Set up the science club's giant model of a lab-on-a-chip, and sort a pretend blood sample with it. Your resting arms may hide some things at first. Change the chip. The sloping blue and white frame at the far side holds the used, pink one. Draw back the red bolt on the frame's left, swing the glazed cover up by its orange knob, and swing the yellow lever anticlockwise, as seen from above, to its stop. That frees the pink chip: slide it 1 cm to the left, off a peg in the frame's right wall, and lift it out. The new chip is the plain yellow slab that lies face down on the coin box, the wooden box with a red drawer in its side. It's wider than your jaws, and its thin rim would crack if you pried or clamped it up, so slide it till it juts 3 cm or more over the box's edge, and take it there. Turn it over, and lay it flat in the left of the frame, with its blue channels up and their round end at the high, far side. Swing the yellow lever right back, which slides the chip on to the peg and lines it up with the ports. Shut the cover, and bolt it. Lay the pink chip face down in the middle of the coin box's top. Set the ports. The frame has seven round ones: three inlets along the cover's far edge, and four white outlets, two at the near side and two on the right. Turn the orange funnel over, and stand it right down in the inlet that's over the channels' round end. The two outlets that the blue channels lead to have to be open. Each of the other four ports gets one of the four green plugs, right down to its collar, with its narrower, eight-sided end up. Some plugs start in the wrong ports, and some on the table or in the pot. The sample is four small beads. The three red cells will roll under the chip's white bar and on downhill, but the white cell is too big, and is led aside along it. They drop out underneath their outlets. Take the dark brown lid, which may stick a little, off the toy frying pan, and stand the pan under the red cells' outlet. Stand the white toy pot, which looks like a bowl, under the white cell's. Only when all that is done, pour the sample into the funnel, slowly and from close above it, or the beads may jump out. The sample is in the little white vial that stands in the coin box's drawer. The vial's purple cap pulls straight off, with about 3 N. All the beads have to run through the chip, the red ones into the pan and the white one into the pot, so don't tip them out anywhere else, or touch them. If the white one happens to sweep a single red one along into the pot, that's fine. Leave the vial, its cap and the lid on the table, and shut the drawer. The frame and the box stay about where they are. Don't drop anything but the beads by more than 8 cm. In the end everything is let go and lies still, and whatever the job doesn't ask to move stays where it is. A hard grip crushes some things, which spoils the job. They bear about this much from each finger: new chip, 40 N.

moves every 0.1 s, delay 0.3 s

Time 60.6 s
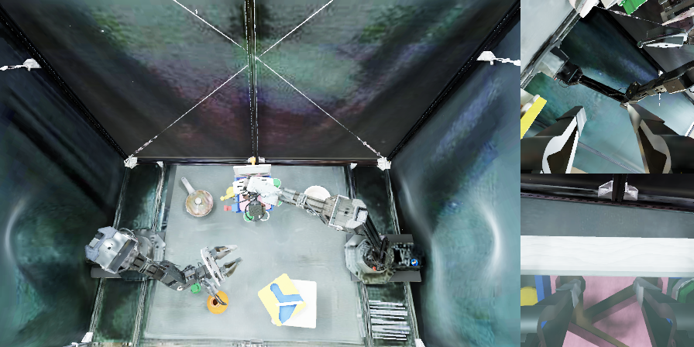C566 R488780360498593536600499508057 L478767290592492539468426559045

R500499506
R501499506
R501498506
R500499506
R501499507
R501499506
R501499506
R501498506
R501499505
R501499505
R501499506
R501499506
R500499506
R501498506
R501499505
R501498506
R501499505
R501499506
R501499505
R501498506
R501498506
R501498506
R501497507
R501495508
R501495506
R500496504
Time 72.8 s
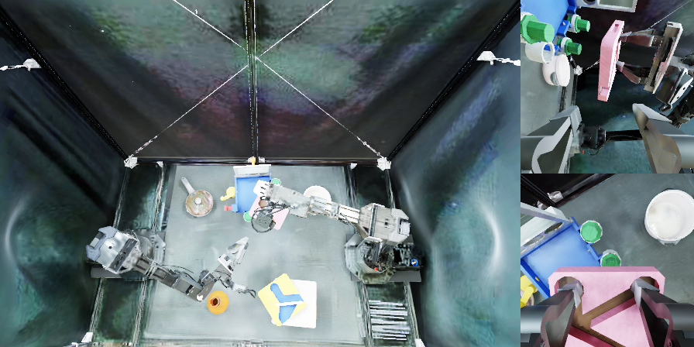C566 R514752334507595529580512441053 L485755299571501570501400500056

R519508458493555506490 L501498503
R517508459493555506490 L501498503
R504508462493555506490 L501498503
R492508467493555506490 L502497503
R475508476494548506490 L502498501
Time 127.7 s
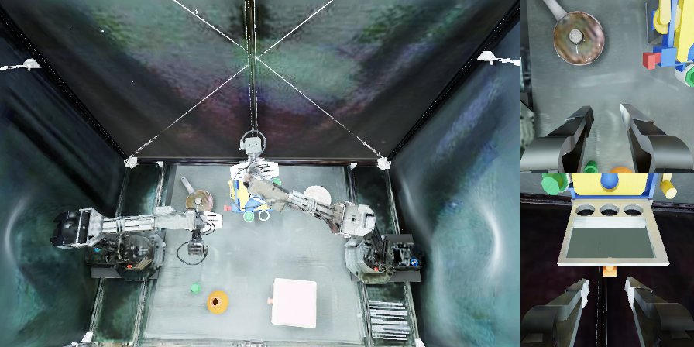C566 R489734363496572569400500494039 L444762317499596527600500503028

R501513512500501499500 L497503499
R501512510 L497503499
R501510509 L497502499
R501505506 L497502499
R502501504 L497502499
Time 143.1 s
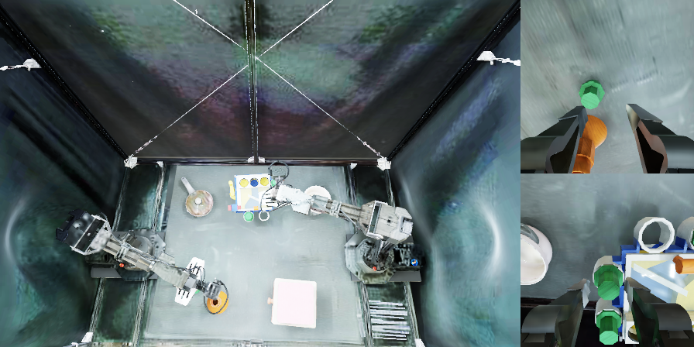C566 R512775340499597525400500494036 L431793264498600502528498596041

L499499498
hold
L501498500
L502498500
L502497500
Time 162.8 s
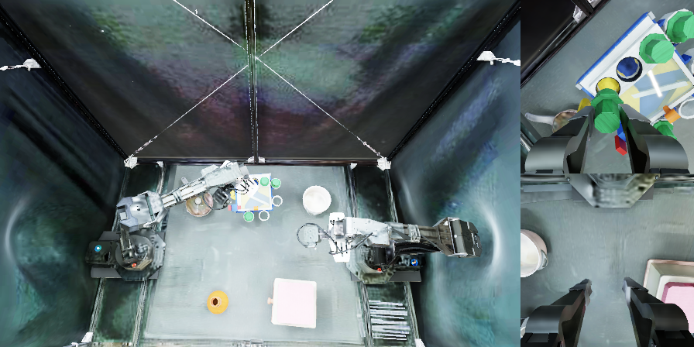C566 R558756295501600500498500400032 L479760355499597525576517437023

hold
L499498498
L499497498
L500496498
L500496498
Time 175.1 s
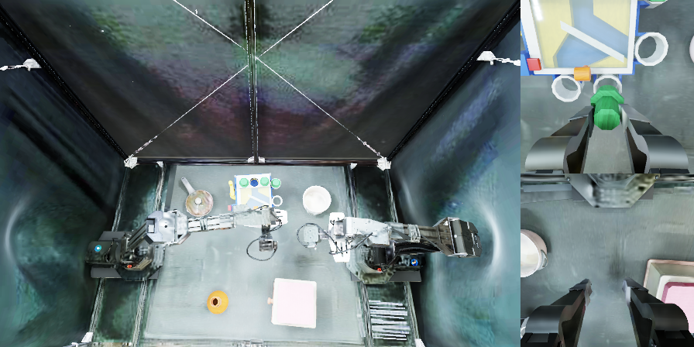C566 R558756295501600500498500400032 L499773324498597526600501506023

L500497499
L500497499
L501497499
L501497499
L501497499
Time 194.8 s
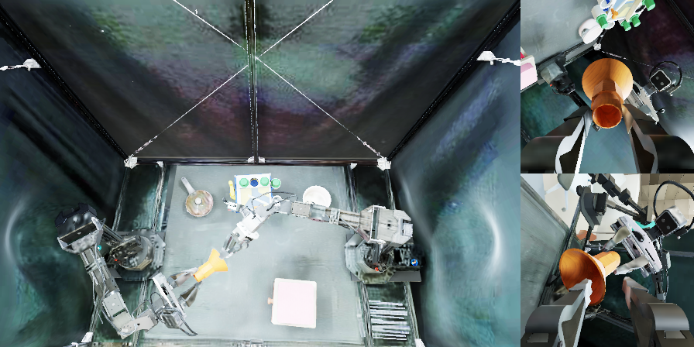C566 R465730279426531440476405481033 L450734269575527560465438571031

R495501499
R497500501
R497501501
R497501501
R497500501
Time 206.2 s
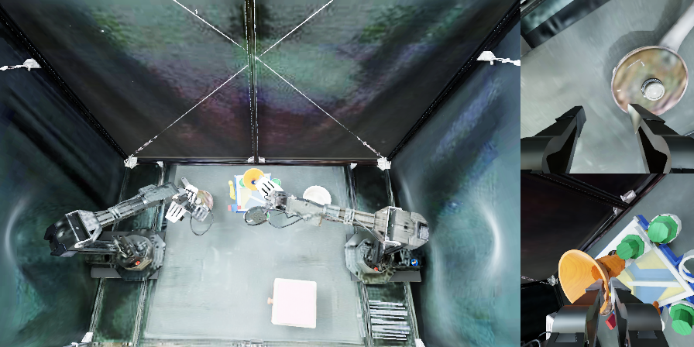C566 R495753349457571556562568461002 L421788335500600499551501586045

hold
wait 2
R502498499
R503496498499501498498
R504498499
R503501499
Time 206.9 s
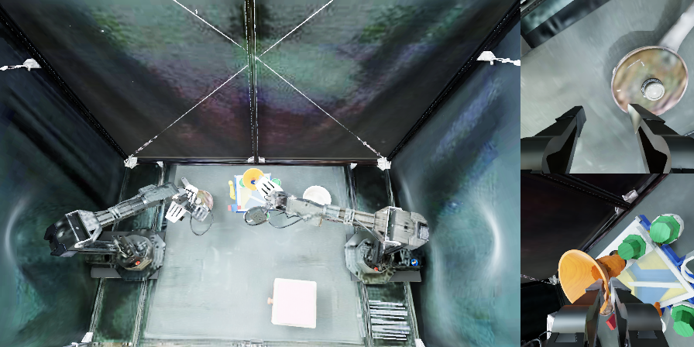C566 R495754349457570557562569462002 L421788335500600499551501586045

R502503500
R502506501
R502506501
R502509502
R502512502
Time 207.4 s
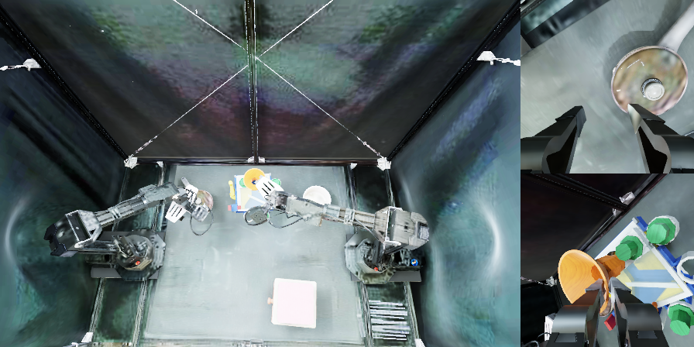C566 R496753349458571557562568461002 L421788335500600499551501586045

R502514503
R502516504
R503516504
R500500500500500500498
R500500500
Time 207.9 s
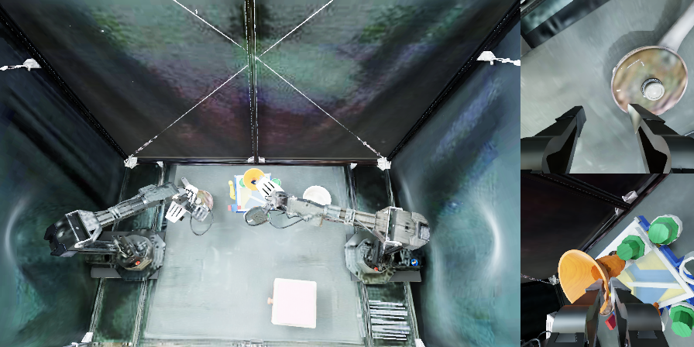C566 R495754349456570557561569462002 L421788335500600499551501586045

R501502500
hold
R500501498499501499498
R501499497498501498498
R501501497
R499504497
R498507498
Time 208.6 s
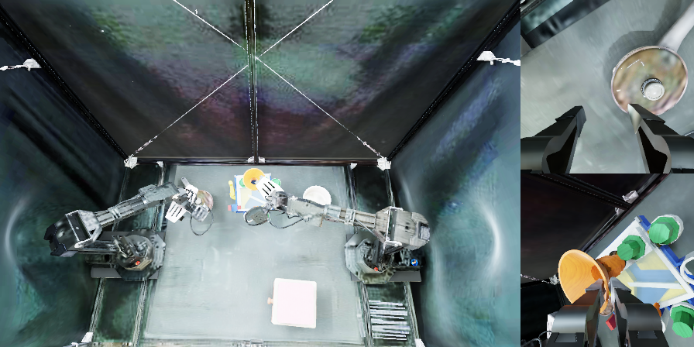C566 R496754349457570557561569461002 L421788335500600499551501586045

R499509500
R499513500
R500515500
R500518501
R500520501
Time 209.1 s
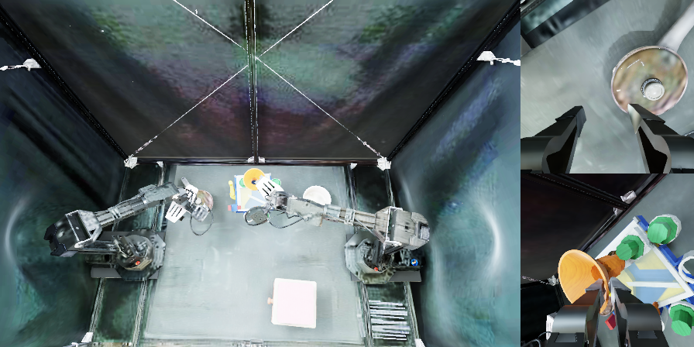C566 R496754349457570557561569461002 L421788335500600499551501586045

R500500500500500500498
R500500500
R500502500
R500502500
R501501500499500498498
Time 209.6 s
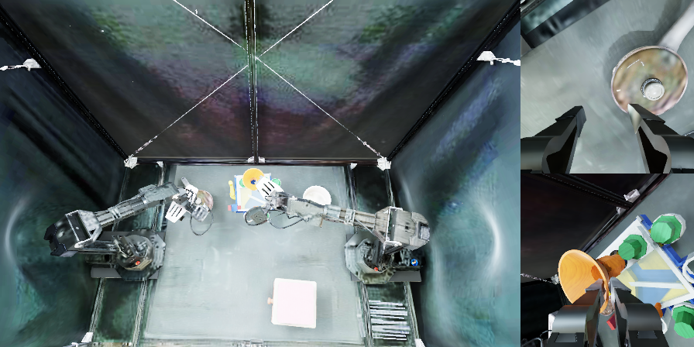C566 R495754349456569557561570462002 L421788335500600499551501586045

R502498500498501497498
R503501501499501497498
R503502503
R502506504
R502508505
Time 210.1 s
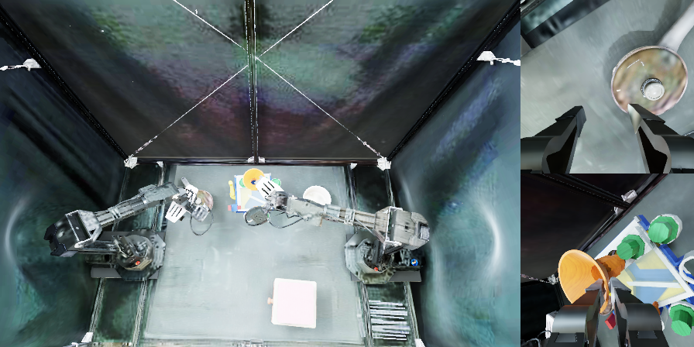C566 R496753349458571556562568461002 L421788335500600499551501586045

R502511505
R502514506
R503517506
R500500500500500500498
R500500500
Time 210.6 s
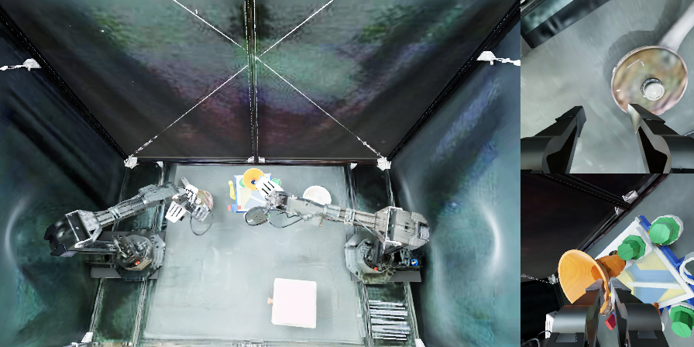C566 R495754349456570557562569463002 L421788335500600499551501586045

R500502500
R500502500
R500501500499501499498
R499500499498502498498
R499503500498502499498
R498506501
R499506501
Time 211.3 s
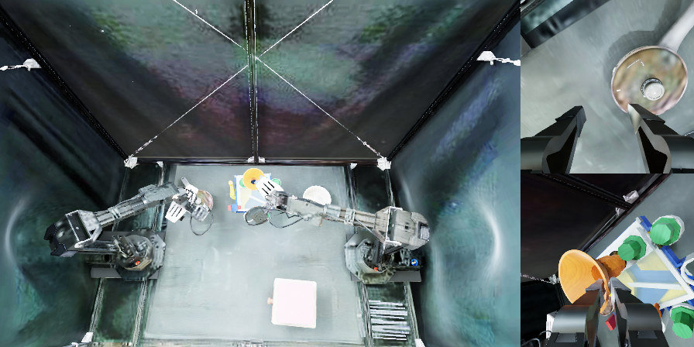C566 R495753350457570557562568462002 L421788335500600499551501586045

R499509501
R499512501
R499512500
R499512500
R500512500
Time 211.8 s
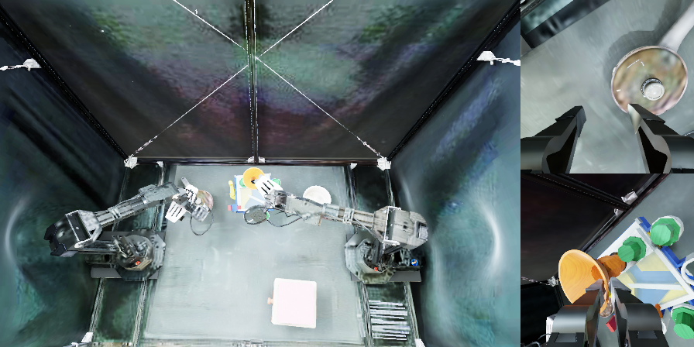C566 R495754350458571557562568461002 L421788335500600499551501586045

R500510500
R500510499
R499511499
R499510499
R499509500
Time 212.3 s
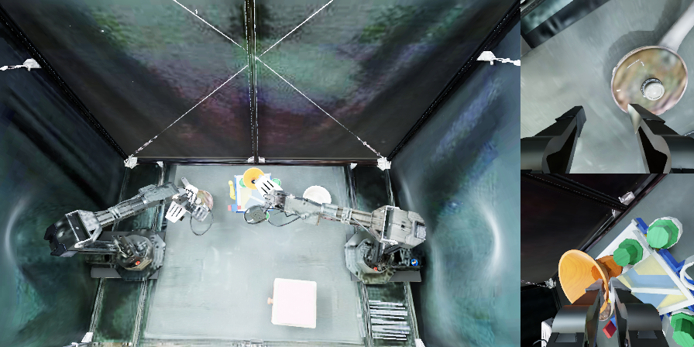C566 R495757351458571557562568461002 L421788335500600499551501586045

R499511500
R500500500
R500500500500500500498
hold
hold
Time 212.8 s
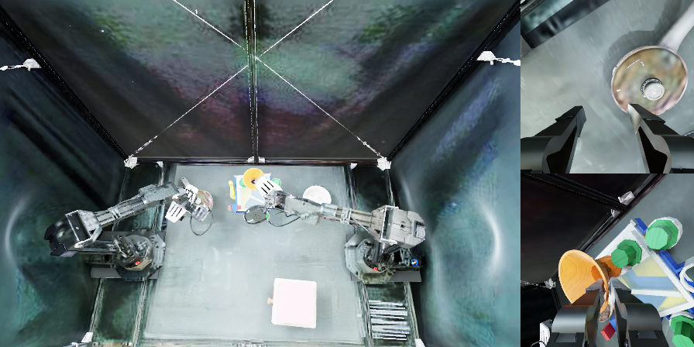C566 R495758352458571557562568461002 L421788335500600499551501586045

hold
R500501500500501500524 L503502506500504500500
R500501500500500500524 L507502512500508500500
R500500500500500500517 L513504521500514500500
L516506528500517499500
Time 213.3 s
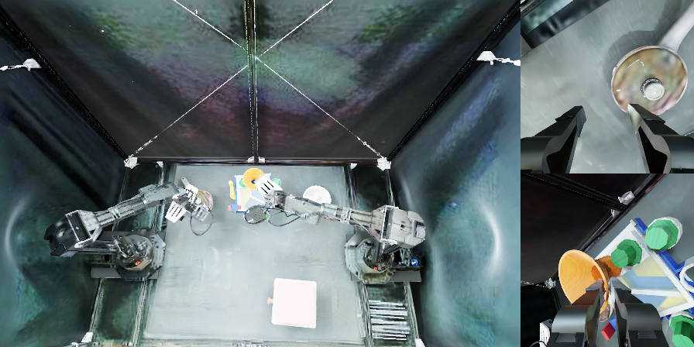C566 R495758352458571557561568460008 L422788335499600499552501585045

R502497497 L516509530501518499500
R504493494 L515511529501516499500
R507487489 L512513522500512499500
R510480485 L507515515500507500500
R514483480498501500500 L503516508
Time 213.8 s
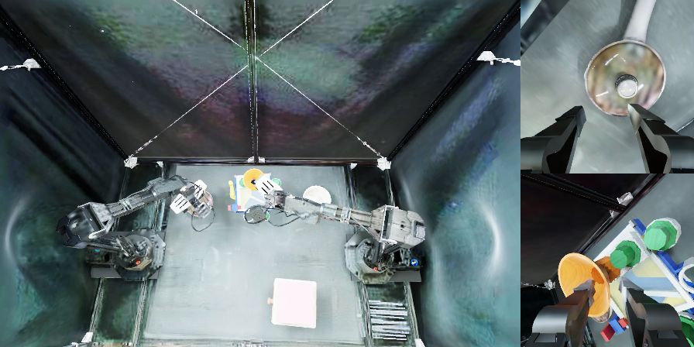C566 R496758352459571557562568460024 L428791345500600499573501569045

R518489479496503500500 L501517504
R526502479491508499500 L499515502
R531514478487512498500 L497515500
R540527477482518496500 L496510499
R544535475479521496500 L496506499
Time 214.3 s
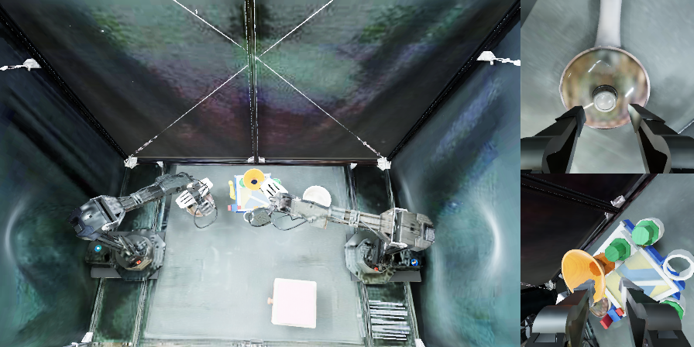C566 R503754346462574556559566453024 L431797349500600500577500564045

R549539473477524495500 L495504499
R552542472475525495500 L495503499
R555543474474526494500 L495503499
R555544475474527494500 L495503499
R552542475475526495500 L495503499
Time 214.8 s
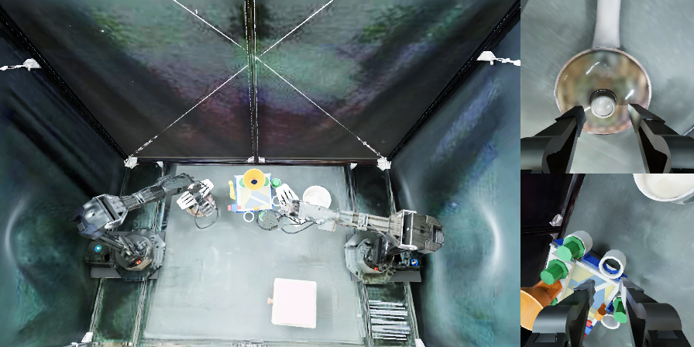C566 R521768335483591539541542419024 L431799349501600500577499564045

R549539475476525495500 L495503499
R541533477480520496500 L495503499
R533526481484517497500 L495503499
R519515488491510498500 L495503499
R509507494495504499500 L495503499
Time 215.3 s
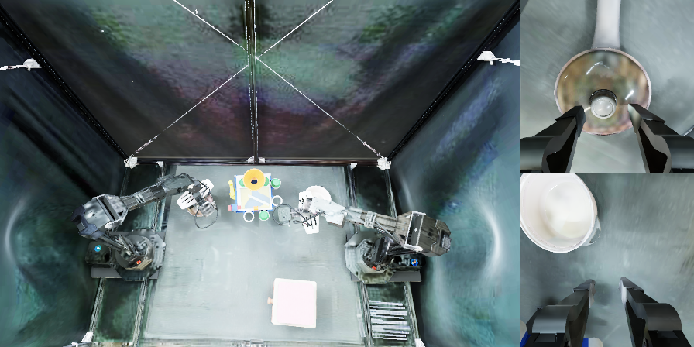C566 R543785325499600508507508401024 L431799349501600500577499564045

R503504496 L495502499
R503502498 L495502499
R503502498 L495503499
R503503498 L495503499
R503503498 L495503498
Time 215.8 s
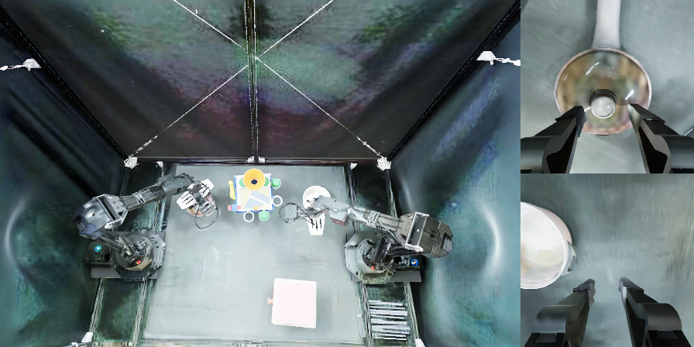C566 R547788322500600500498500400024 L431799349501600500577499564045

R503502498 L495503499
R503503498 L495502499
R503502498 L495503499
R503502498 L495502499
R503503498 L495503499
R503502499 L495503499
R503502498 L496502499
R502502498 L496502499
R503503498 L495503499
R502502498 L496502499
R502502498 L495502499
R503503498 L496502499
R503503498 L496502499
R503502499 L495502499
R502502498 L495502499
R502502498 L496502499
R503503498 L495502499
R503503498 L495503499
R503502498 L495502499499500501460
R502502498 L496502499499500501460
R503503498 L496502499499500501468
R502502498 L495503499499500501476
R503503498 L495503499499499501476
R503503498 L496502499499499501476
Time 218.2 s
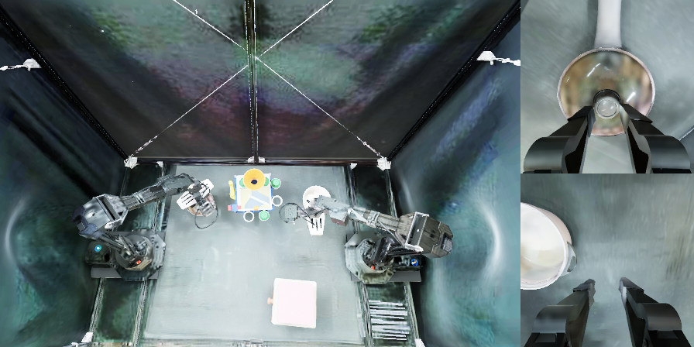C566 R547788322500600500498500400024 L431799349500600500577500563025

R503503498 L496501499
R502502498 L496500499
R503502498 L497497499
R503502498 L498494500
R502502498 L499490501
R502502498 L500487501
R502502498 L501481501
R503503498 L501478500
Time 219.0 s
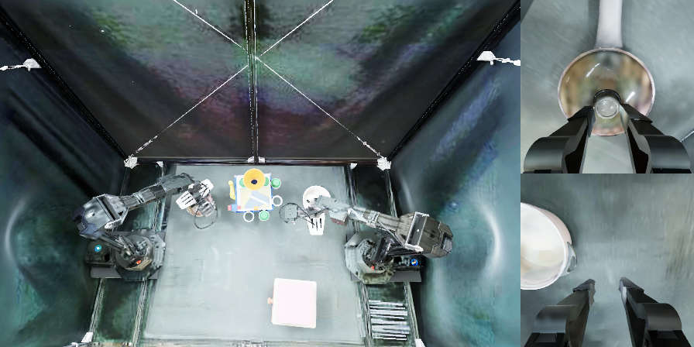C566 R547788322500600500498500400024 L430798348499600499577502563025

R502502498 L501477492501497498490
R502502498 L501479483501495499490
R502502498 L501485466501492499490
R503502499 L499491452501490500490
R503502498 L496500439501488500490
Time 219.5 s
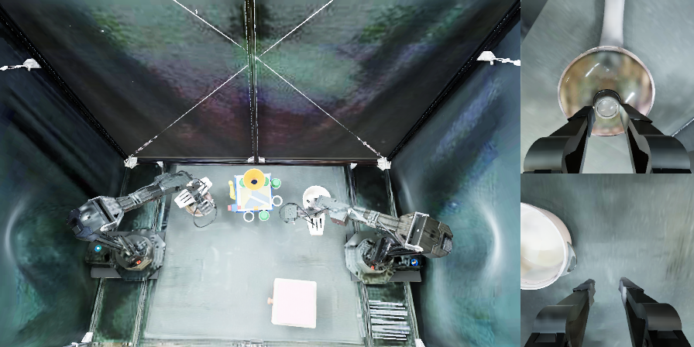C566 R547788322500600500498500400024 L430791346499600499575502566025

R502502498 L494505433500486500490
R503503498 L492514434500487501490
R502502498 L492520438501487501490
R502502498 L492525451501490501490
R502502498 L493527463501493500490
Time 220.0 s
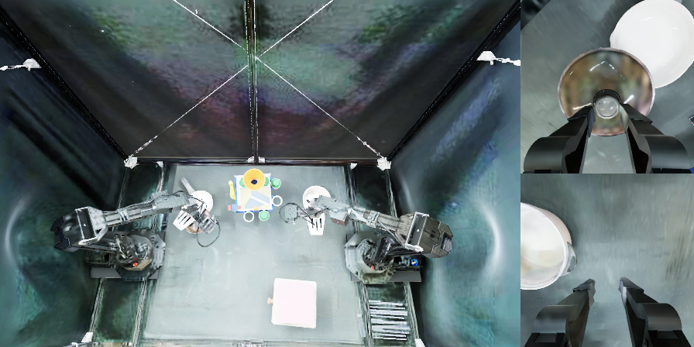C566 R547788322500600500498500400024 L430791322499600499559501580025

R503502498 L494524481500496500490
R502502498 L495522491
R502502498 L496519497
R503502499 L496518498
R503502499 L495515499
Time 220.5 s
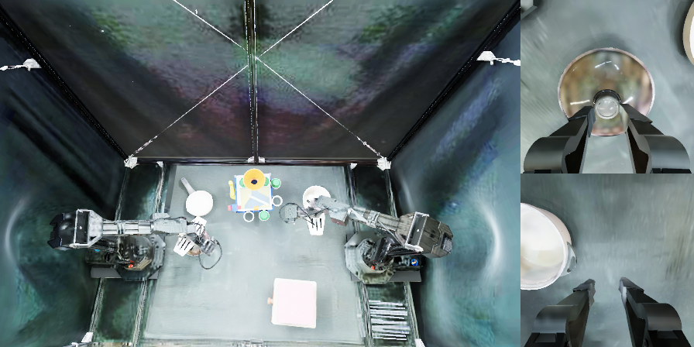C566 R547788322500600500498500400024 L429800307500600500551500586025

R502502499 L495513499
R502501499 L495509499
R502502499 L496505499
R502502499 L495504498
R502502499 L496503499
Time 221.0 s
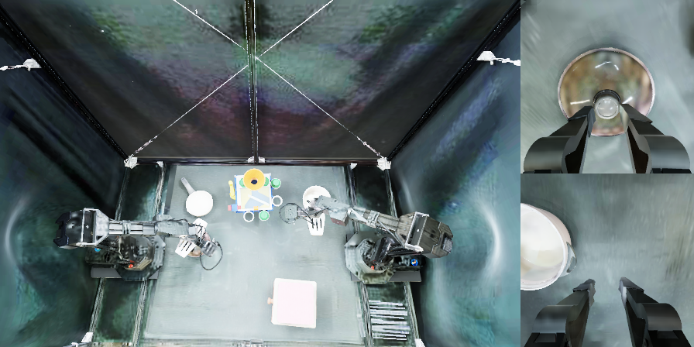C566 R547788322500600500498500400024 L429805307500600500551500586025

R502502499 L495503499
R502501499 L495504499
R502501499 L495503499
L495503499
L495503499
L495503499
L495503499
L497503499
L497503499
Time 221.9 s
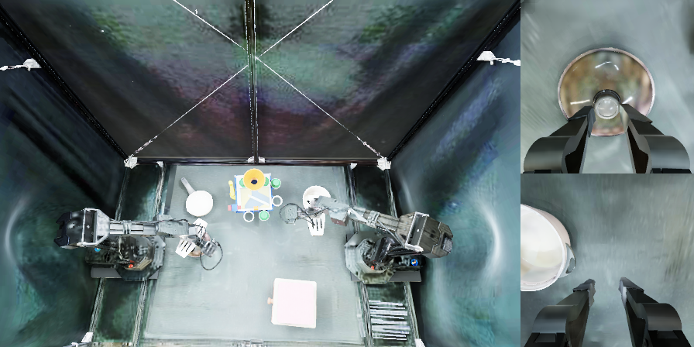C566 R547788322500600499498499400024 L429805307500600500551500586025

L498502499
L497502499
L497502499
L497502500
L498502500
L497502499
L497502499
L497502499
L497502500
L498502500
L498502500
L497502499500500501520
L497502499500500501520
L498501500500500501517
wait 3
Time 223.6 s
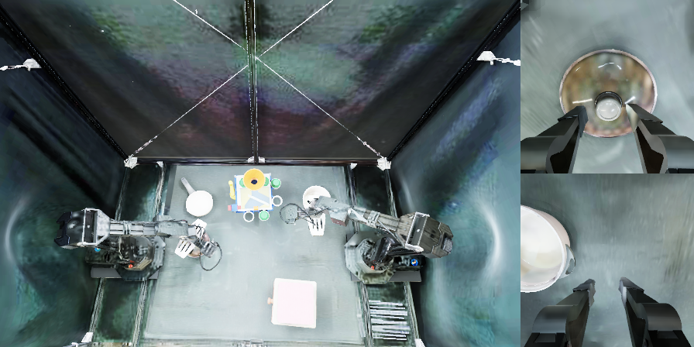C566 R547788322500600499498499400024 L428806306499600500550501586043

hold
L501494500
L502488501
L502480504500501498500
L504474509499501496500
L503474519497503495500
L501476528496504494500
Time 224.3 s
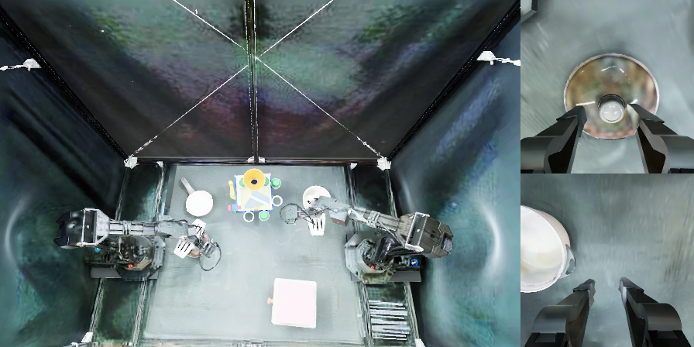C566 R547788322500600499498499400024 L427804306497600499551502586044

L499479538495505492500
L497480544494506491500
L496480552493507490500
L495480556493507489500
L493482561492508489500
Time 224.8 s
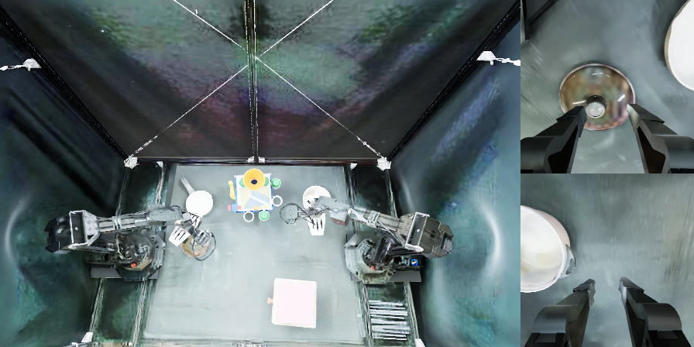C566 R547788322500600499498499400024 L425796318503600492559504580044

L492483564492509489500
L490489567492509489500
L490494568492510489500
L489506564493509489500
L490515559493508490500
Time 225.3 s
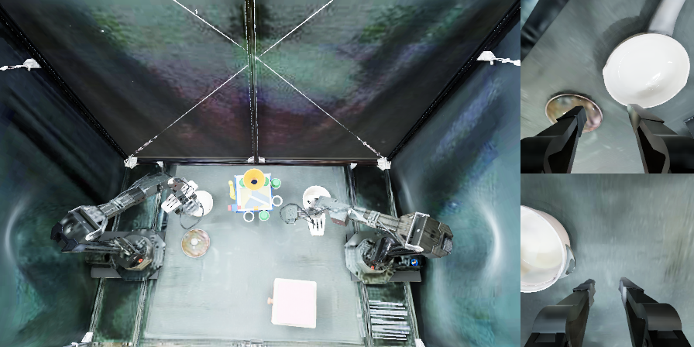C566 R548788322501600499498499400024 L421790344515597479572504569044

L492521546494506492500
L494521536495505494500
L497512521498503496500
L499503511
L500496506
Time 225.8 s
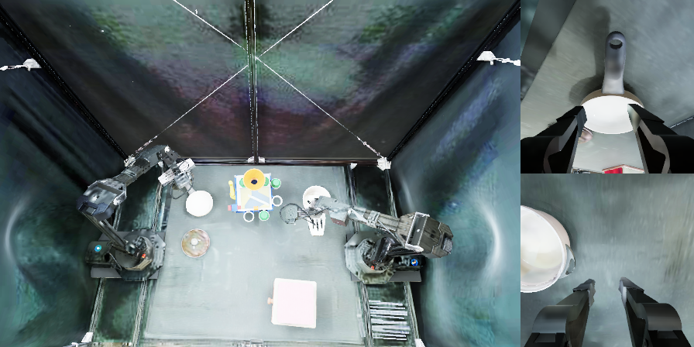C566 R548788322501600499498499400024 L416798365523591465581502559044

L501495504
L501495504
L501495504
L501495504
L501495504
L501495504
L500495504
L500495503
L500496503
L500497502
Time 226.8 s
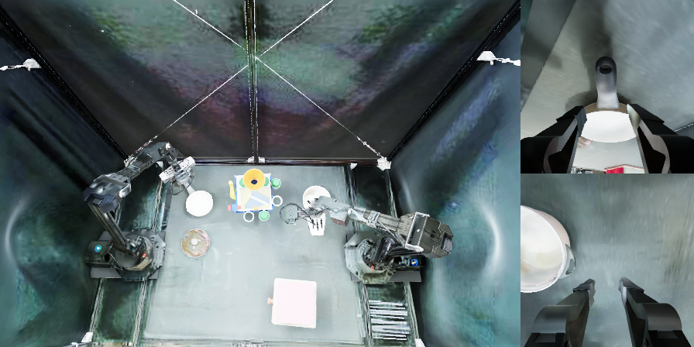C566 R548788322501600499498499400024 L416800367524590464582502558044

L500497502
L500497502
L500497502
L500497502
L500497502
L499497502
L500497500
L500498500
L500498500
L500498500
L500498500
L500498500
L500500499
L501502498500499500500
L501508495
L502512492499498501500
L502515491
L503517489
